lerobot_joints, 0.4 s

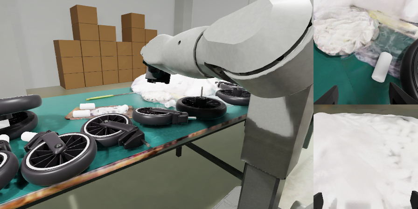R joints 30 -4 -4 127 -4 -25 1, 449 -254 217, 94 0 -33, 0 -100 1, 89. L joints -22 36 -4 -115 7 24 39, 432 199 142, 51 -63 -58, -80 -60 -5, 51. Camera -177 736 294, 73 -61 -31, -64 -77 1
{"right_j1.pos": 30.5, "right_j2.pos": -3.8, "right_j3.pos": -3.7, "right_j4.pos": 126.6, "right_j5.pos": -4.4, "right_j6.pos": -25.2, "right_j7.pos": 1.0, "right_grip.pos": 99, "left_j1.pos": -22.0, "left_j2.pos": 35.9, "left_j3.pos": -4.0, "left_j4.pos": -114.7, "left_j5.pos": 7.4, "left_j6.pos": 23.6, "left_j7.pos": 38.6, "left_grip.pos": 57}

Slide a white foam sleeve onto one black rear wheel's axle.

{"right_j1.pos": 30.5, "right_j2.pos": -3.8, "right_j3.pos": -3.7, "right_j4.pos": 126.6, "right_j5.pos": -4.4, "right_j6.pos": -25.2, "right_j7.pos": 1.0, "right_grip.pos": 99, "left_j1.pos": -12.6, "left_j2.pos": 42.0, "left_j3.pos": -12.2, "left_j4.pos": -107.3, "left_j5.pos": 5.4, "left_j6.pos": 18.5, "left_j7.pos": 50.1, "left_grip.pos": 58}
